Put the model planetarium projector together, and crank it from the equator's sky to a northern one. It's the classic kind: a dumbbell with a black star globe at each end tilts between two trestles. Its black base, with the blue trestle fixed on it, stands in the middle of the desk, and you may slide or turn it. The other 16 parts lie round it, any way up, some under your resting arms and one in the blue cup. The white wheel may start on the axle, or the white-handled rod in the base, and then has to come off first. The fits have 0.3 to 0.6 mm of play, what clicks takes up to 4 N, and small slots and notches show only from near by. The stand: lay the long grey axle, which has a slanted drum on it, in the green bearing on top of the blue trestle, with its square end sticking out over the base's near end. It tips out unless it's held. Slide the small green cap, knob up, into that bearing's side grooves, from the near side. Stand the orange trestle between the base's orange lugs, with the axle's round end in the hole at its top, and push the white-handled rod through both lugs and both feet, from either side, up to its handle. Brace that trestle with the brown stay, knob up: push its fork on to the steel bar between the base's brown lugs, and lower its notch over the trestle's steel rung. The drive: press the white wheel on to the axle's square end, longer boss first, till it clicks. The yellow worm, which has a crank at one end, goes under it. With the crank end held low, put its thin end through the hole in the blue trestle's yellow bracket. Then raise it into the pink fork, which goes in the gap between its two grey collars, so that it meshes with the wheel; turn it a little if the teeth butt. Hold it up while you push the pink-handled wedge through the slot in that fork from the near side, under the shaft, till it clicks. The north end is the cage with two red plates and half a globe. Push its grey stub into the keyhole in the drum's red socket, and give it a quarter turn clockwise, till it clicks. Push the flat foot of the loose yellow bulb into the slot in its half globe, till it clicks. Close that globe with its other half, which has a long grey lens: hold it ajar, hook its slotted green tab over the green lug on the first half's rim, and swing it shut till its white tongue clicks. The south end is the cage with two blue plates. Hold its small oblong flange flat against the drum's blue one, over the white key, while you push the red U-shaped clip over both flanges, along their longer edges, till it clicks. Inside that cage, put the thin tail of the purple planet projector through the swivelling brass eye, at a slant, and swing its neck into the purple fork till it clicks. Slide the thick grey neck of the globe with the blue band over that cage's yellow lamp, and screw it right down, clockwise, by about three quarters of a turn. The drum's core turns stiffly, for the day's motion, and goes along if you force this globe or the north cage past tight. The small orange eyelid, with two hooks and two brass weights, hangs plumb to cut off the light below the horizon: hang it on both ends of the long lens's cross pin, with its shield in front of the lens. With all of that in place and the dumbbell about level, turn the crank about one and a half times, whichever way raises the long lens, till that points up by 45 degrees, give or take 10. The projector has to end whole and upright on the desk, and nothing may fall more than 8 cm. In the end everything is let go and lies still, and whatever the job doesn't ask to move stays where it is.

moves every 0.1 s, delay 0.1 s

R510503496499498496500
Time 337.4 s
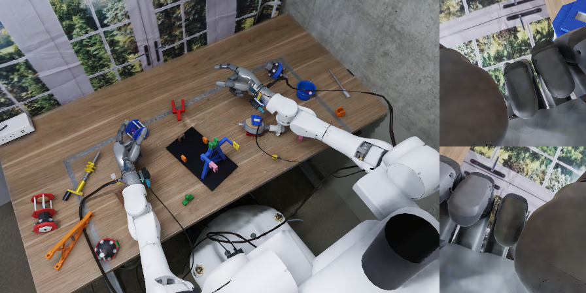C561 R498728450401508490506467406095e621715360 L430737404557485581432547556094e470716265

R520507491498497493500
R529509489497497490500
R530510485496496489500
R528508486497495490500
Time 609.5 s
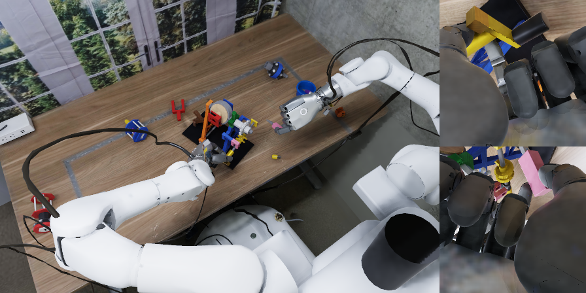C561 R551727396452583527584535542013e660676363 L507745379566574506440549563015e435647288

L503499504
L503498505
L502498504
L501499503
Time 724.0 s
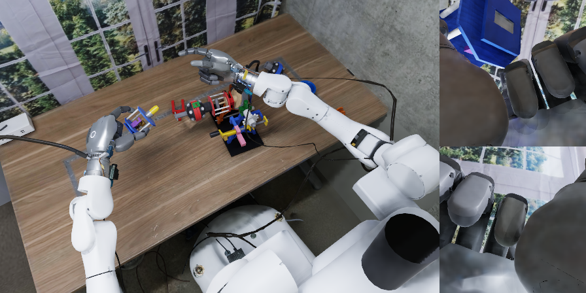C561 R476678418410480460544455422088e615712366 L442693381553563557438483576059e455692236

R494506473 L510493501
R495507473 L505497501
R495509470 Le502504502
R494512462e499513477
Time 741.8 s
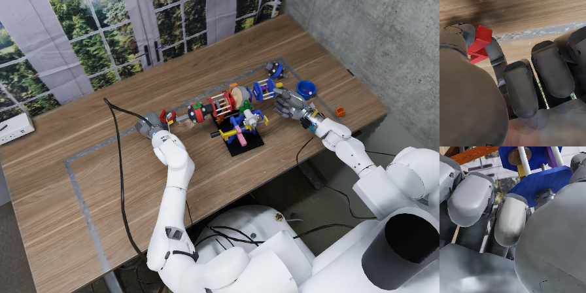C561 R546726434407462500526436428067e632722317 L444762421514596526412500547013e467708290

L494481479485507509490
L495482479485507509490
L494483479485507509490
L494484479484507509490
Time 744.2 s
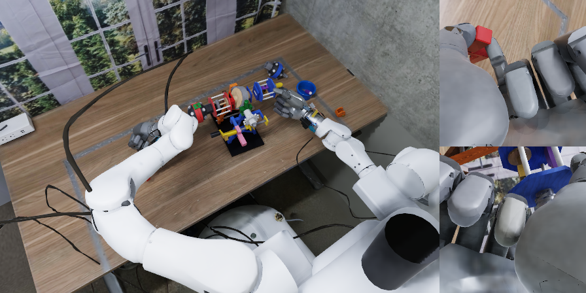C561 R546726434407462500526436428067e632722317 L431747372449553433435527571013e444660305

L498505499
L500507499
L501505500e503492506
L501503500e502491506
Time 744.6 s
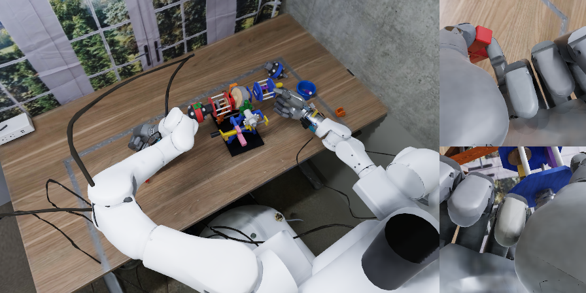C561 R546726434407462500526436428067e632722317 L431750371448552432435527571013e444658307

L498498501
L499498501
hold
hold
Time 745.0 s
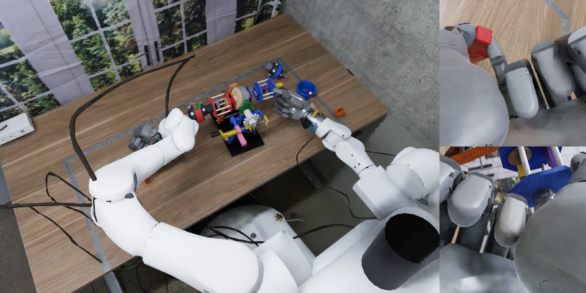C561 R546726434407462500526436428067e632722317 L430750372447552433435526571013e445656308

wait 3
L501502500
L500504499
L500506498501500501490
L499507498e503492506
L500507497501500501490e504489508
L497503499
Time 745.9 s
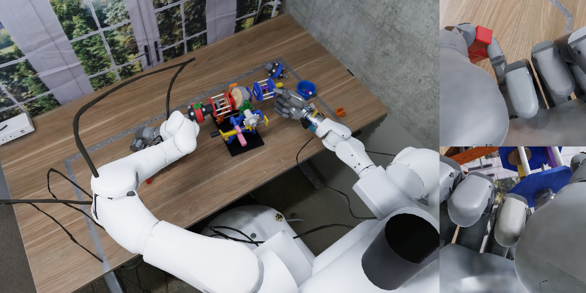C561 R546726434407462500526436428067e632722317 L431752372448553433435525571013e445656309

L498503499
L500503499
L499503499e503491506
L499503499e504489507
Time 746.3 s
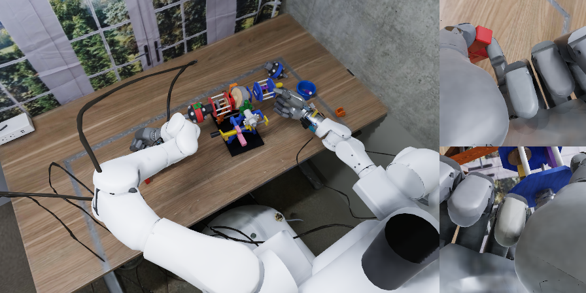C561 R546726434407462500526436428067e632722317 L431753371447553434435524572013e446654311

L500500500500500500490
L500500500
hold
hold
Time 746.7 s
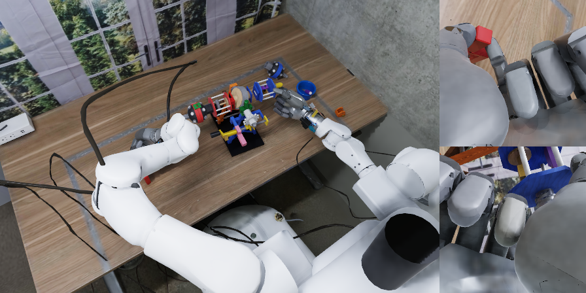C561 R546726434407462500526436428067e632722317 L431753371447553434434524572013e447652312

L500500500500500500520
L500500500500500500520
L500500500500500500513
hold
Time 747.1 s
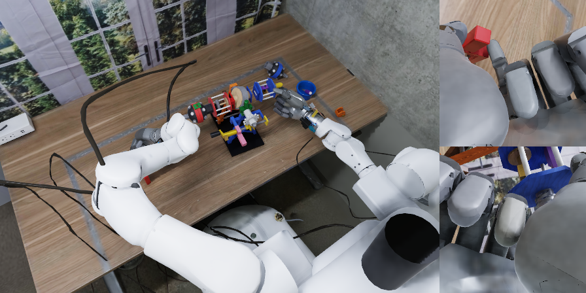C561 R546726434407462500526436428067e632722317 L431753371447553434434524571027e447652312

hold
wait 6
L502494501
L504487503
L503476509501503500500
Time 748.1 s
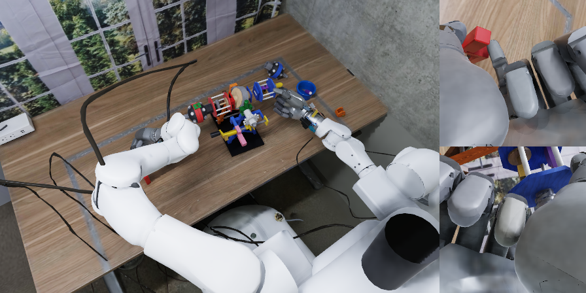C561 R546726434407462500526436428067e632722317 L431752372447553434434524571028e447650312

L500470513501505499500e499471500
L494466518502510496500e493466490
L486463522503516496500
L485469518503517495500
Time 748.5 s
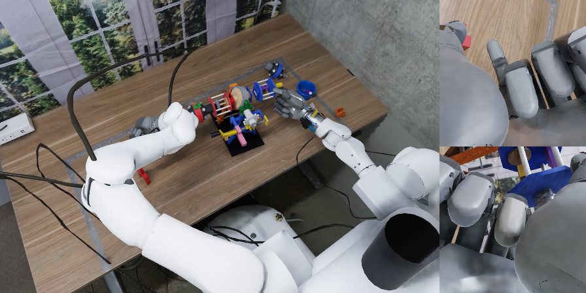C561 R546726434407462500526436428067e632722317 L431741377442556441444525579028e445641309

L487475515504517494500
L489480512504517493500
L489483510503517494500
L491486507503517494500
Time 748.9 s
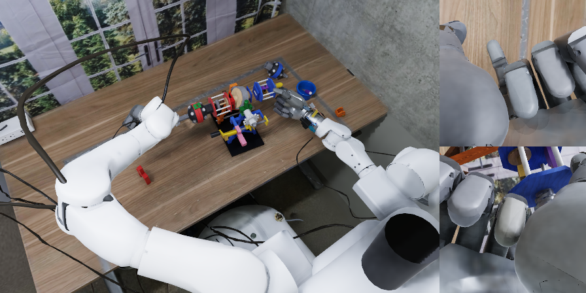C561 R546726434407462500526436428067e632722317 L427733384435564460469525592028e440634298

L491489505503517494500
L490491502503516494500
L492494500502516494500
L494497498502516494500
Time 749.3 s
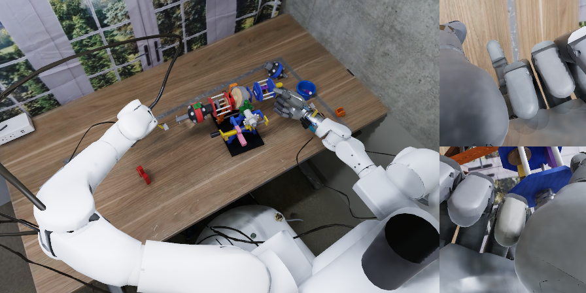C561 R546726434407462500526436428067e632722317 L425729387433572480496523597028e437631287

L495499496503516494500e495505479
L496503493503516494505e495508479
L498505493503516494505
L501508491502517494500
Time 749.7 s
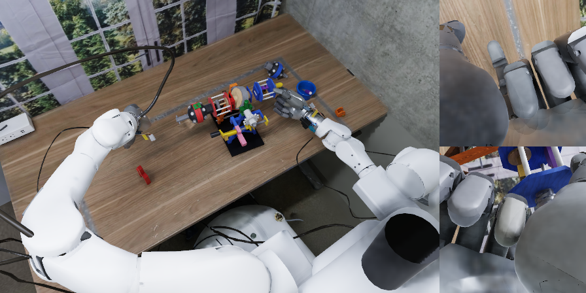C561 R546726434407462500526436428067e632722317 L425729386438578503526517595031e435632279

L502511488502517493500
L502515485502516493500
L503517483502516494500
L506521481502516494500
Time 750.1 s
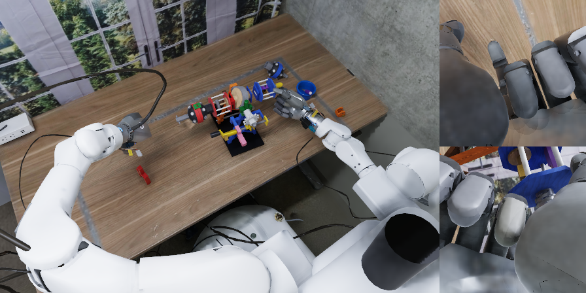C561 R546726434407462500526436428067e632722317 L427732382447583519548511587032e434634276

L507522480502515493500
L504516485500509495500
L502514488500506497500
L505512490501507498500
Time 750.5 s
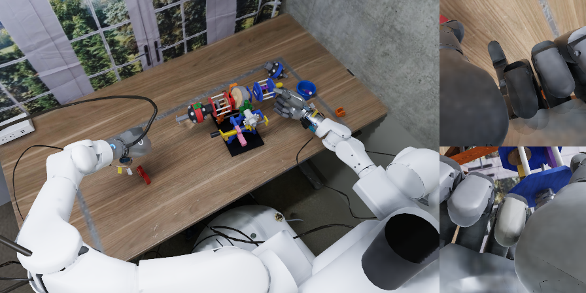C561 R546726434407462500526436428067e632722317 L429739376458585531565504575032e434638274

L505514488501506497500
L504512489500505497500
L502510492500504499500
L502508494
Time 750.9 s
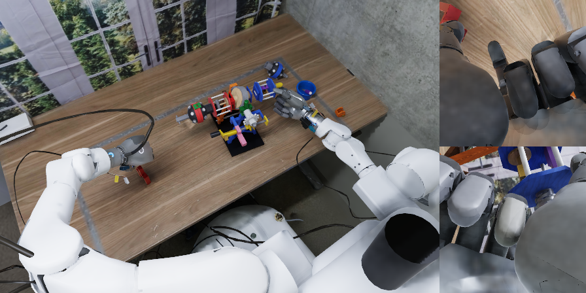C561 R546726434407462500526436428067e632722317 L431743372463586535571502570032e433640274

L503507494500502499500
L503507494500502498500
L502507494500502499500
L501507495
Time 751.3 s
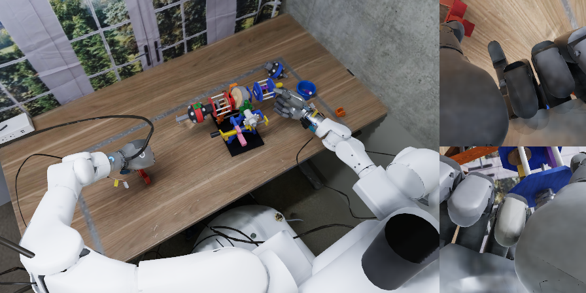C561 R546726434407462500526436428067e632722317 L432745371466587537573500568032e433641273

L501504496e500506497
L501502498
hold
hold
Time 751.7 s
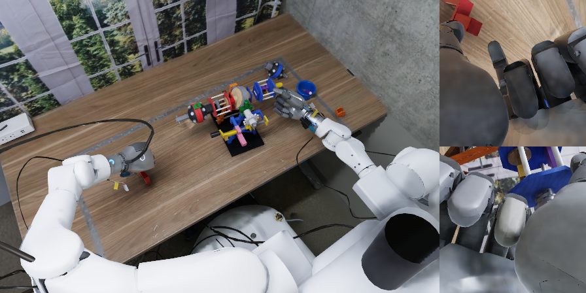C561 R546726434407462500526436428067e632722317 L432746370466587537574500568032e433642273

hold
hold
L500503500
L499506501
L498509502
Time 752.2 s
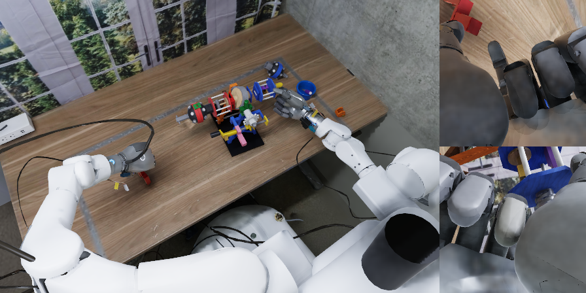C561 R546726434407462500526436428067e632722317 L432747369466587536574500568032e433642273

L498509502501500499500
L499506501
L498506501
L499506503
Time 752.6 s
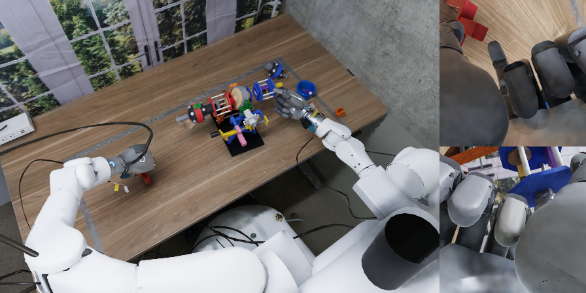C561 R546726434407462500526436428067e632722317 L432750370467587537574499568032e433644274

L499505502
L499506502
L498506502
L499506502
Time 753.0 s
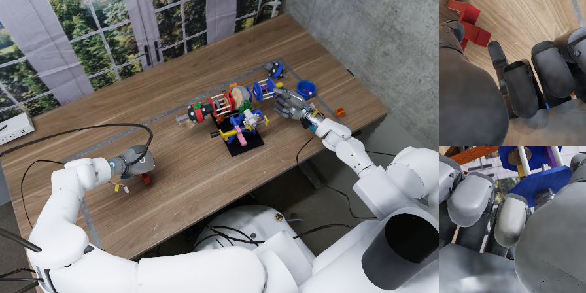C561 R546726434407462500526436428067e632722317 L431752371467587537574500568032e433645276

L500503501501500500467
L500501501501500500467
L500500501500500500491
L500500500500500500491
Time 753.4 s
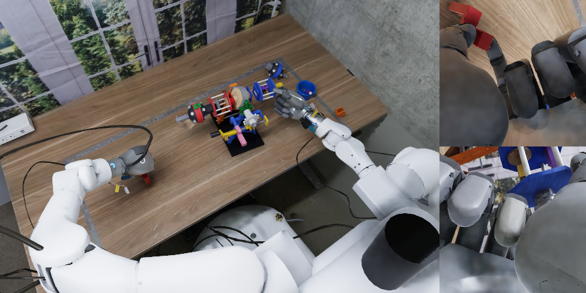C561 R546726434407462500526436428067e632722317 L431754371467587537574499568012e433646276

L500499500500500500491
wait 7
L500494500
L500487500
L502475502
L504467504
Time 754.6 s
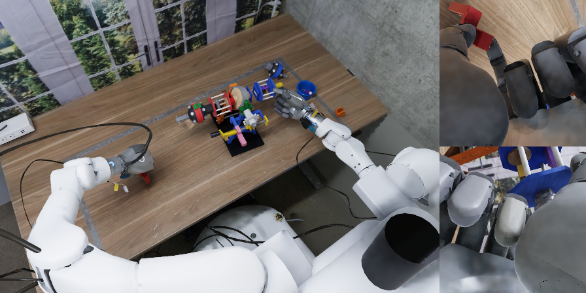C561 R546726434407462500526436428067e632722317 L431750371466587537574500568012e433644275

L512456510502501501491
L519449514502501502491
L528448520503502502491
L532450522504503502491
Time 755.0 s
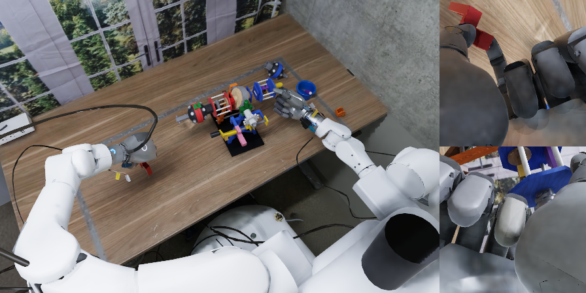C561 R546726434407462500526436428067e632722317 L438732375465586538574500568012e434636272

L535454522503504502491
L535456522503504502491
L537457524503504502491e502489509
L537459524502504502491e502489512
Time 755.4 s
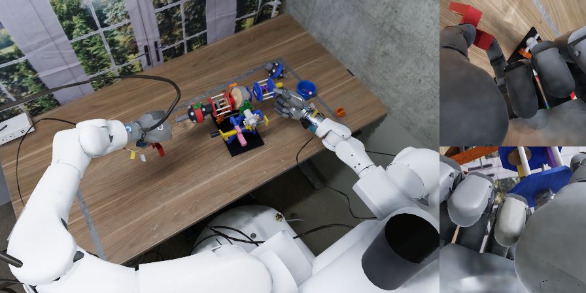C561 R546726434407462500526436428067e632722317 L450717382465584541576500565012e435630273

L540461525503505501491
L541463525503505501491
L541466525502505502491
L542467526502505502491
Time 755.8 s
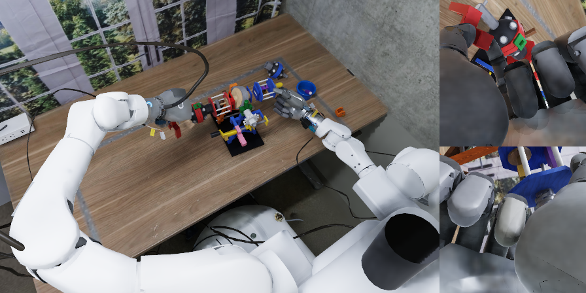C561 R546726434407462500526436428067e632722317 L466702391466583545579499561012e436625279

L537473523502505501491
L530478520502504501491
L527482519501503501491
L517488513e504499514
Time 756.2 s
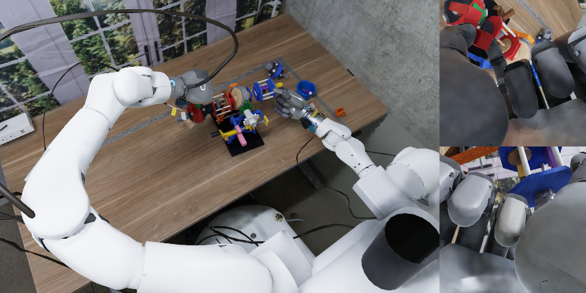C561 R546726434407462500526436428067e632722317 L481693398468582548583499556012e440619288

L518489513501503500491e504501514
L524490516501503500491
L532487519501504500491
L520491513
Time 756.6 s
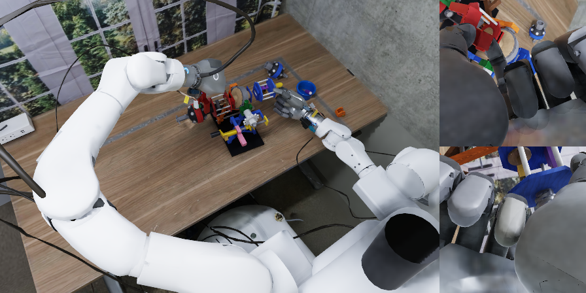C561 R546726434407462500526436428067e632722317 L491688405470581551586499552012e443617296

L519493514501503500491
L525494517501503500491
L534492519500505500491
L521494513500503500491
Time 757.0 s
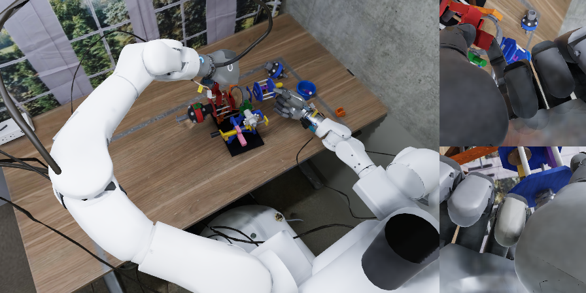C561 R546726434407462500526436428067e632722317 L501685410472581552588499548012e448616303

L520496514501503499491e509504517
L526498517500504499491e513506523
L535498519500505500491
L523498513500503500491
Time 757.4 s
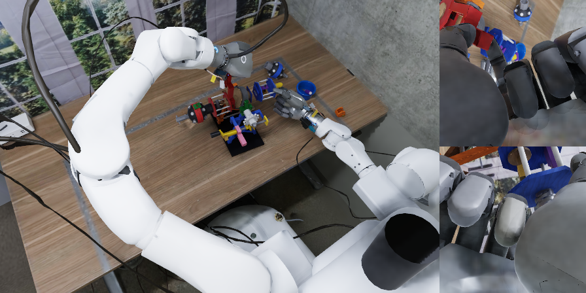C561 R546726434407462500526436428067e632722317 L509684415474580554590499544012e452616310

L521501513500504499491
L525504517500504499491
L530504517499505499491
L521502512500504500491
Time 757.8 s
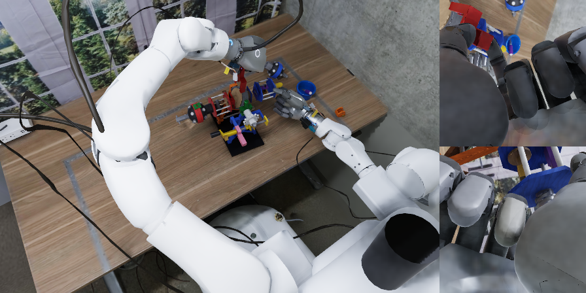C561 R546726434407462500526436428067e632722317 L520685421479581555593499537012e460617319

L514506510
L513509508500502500491
L513510507
L510508506499502499491
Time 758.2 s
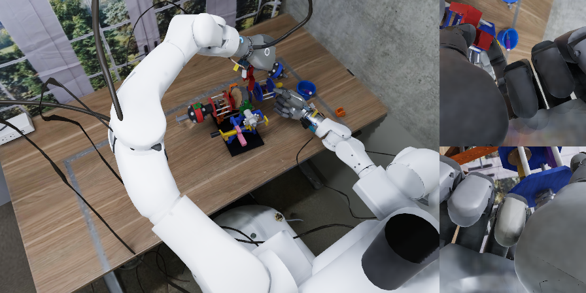C561 R546726434407462500526436428067e632722317 L525687424480581556594500535012e464618323

L506506504
L502506503
L501508501
L501509501
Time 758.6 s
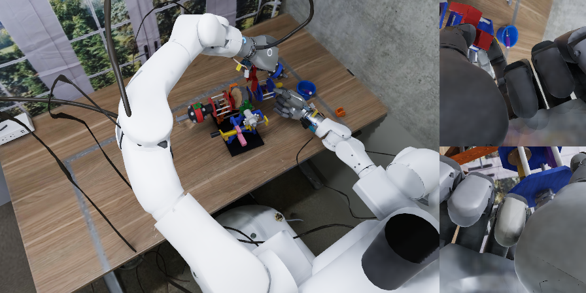C561 R546726434407462500526436428067e632722317 L527690425481581555594499534012e467620326

L502509501
L501509501
L501507500e498508501
L501505500
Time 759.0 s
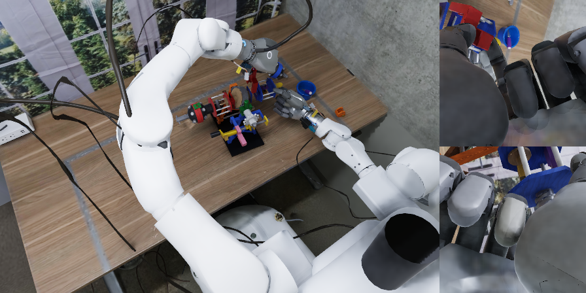C561 R546726434407462500526436428067e632722317 L527693426481581555594499534012e466621326

L502501500
hold
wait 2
R498500500497499499490 L500501503498499500491
R496500500493498498490 L499502505496498499491
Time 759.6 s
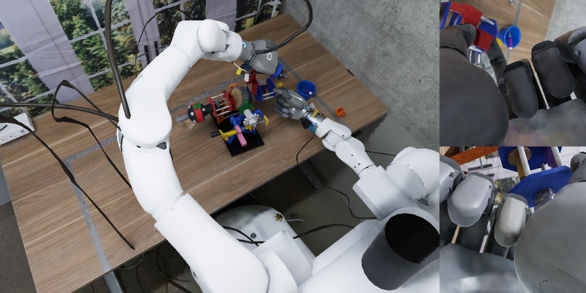C561 R546726434407462500526435429067e632722317 L527693426481581555594500534012e466623327

R495497499491497498490 L500502507496498498491
R496497499491497497490 L498504508496497499491
R496498499495498498490 L498504507495497499491
R497498499 L498504507495498499491
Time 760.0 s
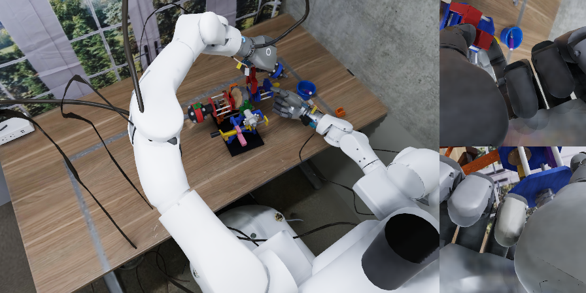C561 R544726434406465501526426438067e634721319 L527694428480585549593500537012e472624330

R496500498 L498503508495497499491
R495499497 L497504508495497499491
R496499498 L499502505497498499491
R498499499 L498502503
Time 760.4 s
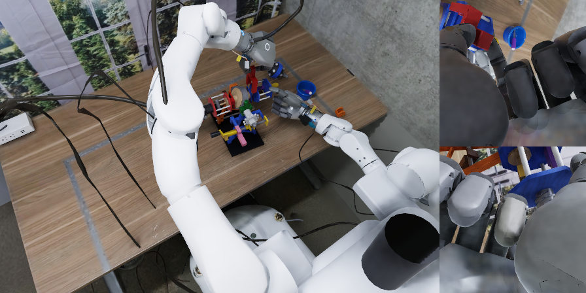C561 R543726434406466501526426438067e634721319 L527695431480588543592501539012e480625334

hold
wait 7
R499500499
R498500499
R498501499
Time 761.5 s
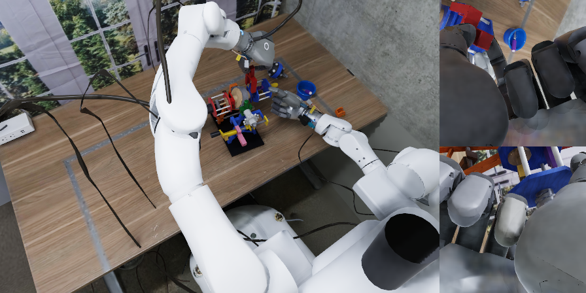C561 R542726434406466501526426438067e634721319 L527695431480588542592501540012e481626335

R498501499
R498500499
hold
R499499499
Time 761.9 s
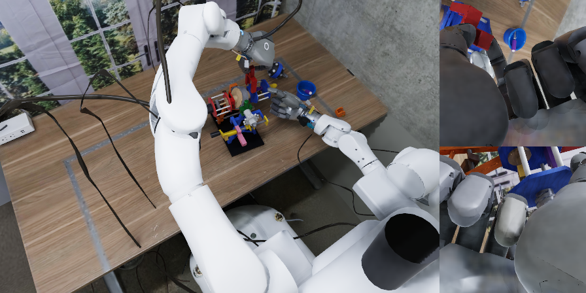C561 R541726433406466501526426439067e634721318 L527695431480588542592501540012e481626335

R498500499
R498500499
hold
hold
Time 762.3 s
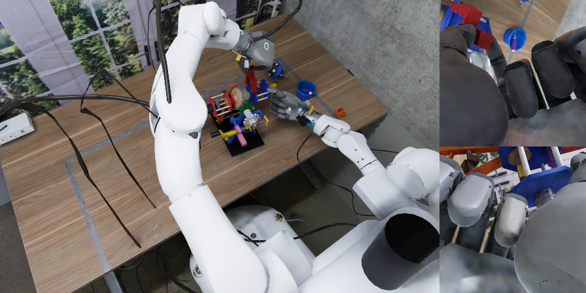C561 R541726433406466501526426438067e634721318 L527696431480588542592501540012e481626335

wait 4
L500502500
L501504499500500501491
L501506499
L500506500
L499505501
L499504501
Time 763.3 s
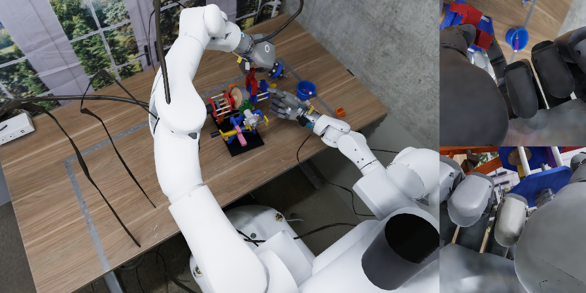C561 R541726433406466501526426438067e634721318 L527698430480588542592502540012e480626335

L499503500
L500502500
L500503500
L500504500
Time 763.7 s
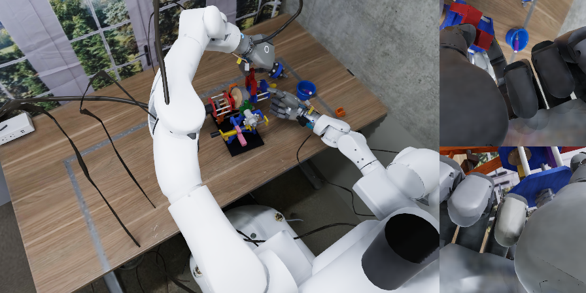C561 R541726433406466501526426438067e634721318 L527698430480588542592502540012e480627335

L500507500
L500500500
L500500500
hold
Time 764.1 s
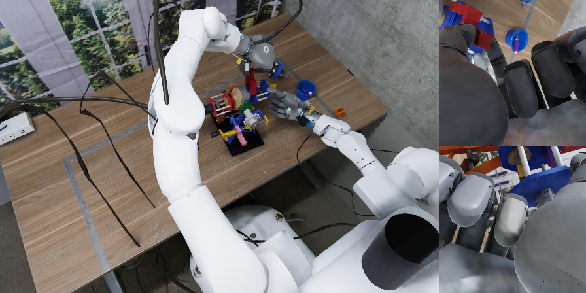C561 R541726433406466501526426438067e634721318 L527698431480588542592502540012e480627335

hold
hold
L500502500
L500502500
L500503500
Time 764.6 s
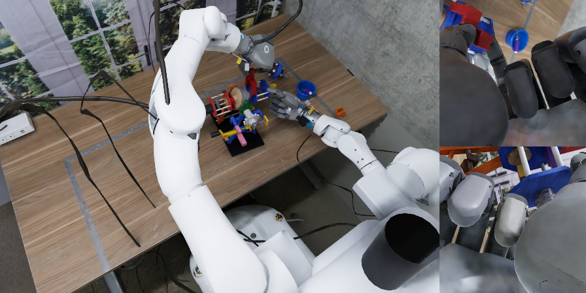C561 R541726433406466501526426438067e634721318 L527699431479588542592502540012e480627335

L500502500
L500502500
L500502499
L500502499
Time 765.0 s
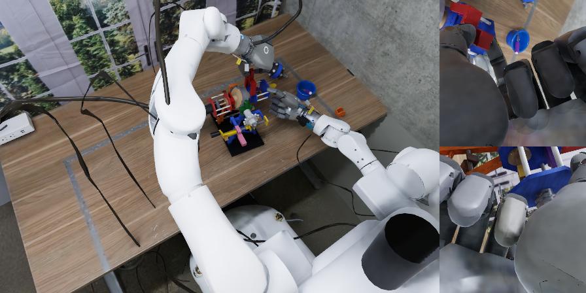C561 R541726433406466501526426438067e634721318 L526699431479588542592502540012e480627335

hold
hold
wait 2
L501504500
L501507500
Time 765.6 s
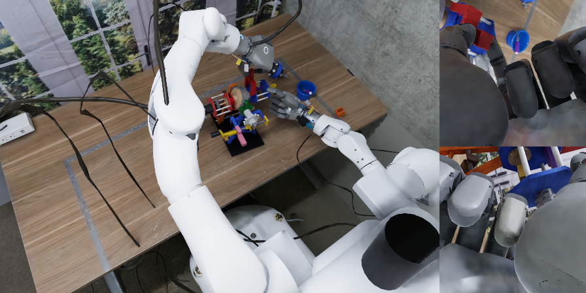C561 R541726433406466501526426438067e634721318 L526699431480588543592502540012e479627335

L501509499
L500511498
L500512498
L500512498
